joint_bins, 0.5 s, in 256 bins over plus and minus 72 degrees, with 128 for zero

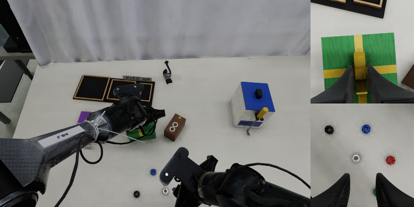R joints 53 85 -47 1 34 -1, 189 -41 123, 22 30 -93, 80 -59 0, 29. L joints -36 113 -75 25 40 -66, 391 87 92, 43 4 -90, 20 -98 5, 12. Camera 75 18 655, 56 3 -83, 5 -100 0

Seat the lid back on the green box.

128 128 128 128 128 128 72 128 128 128 128 128 128 1
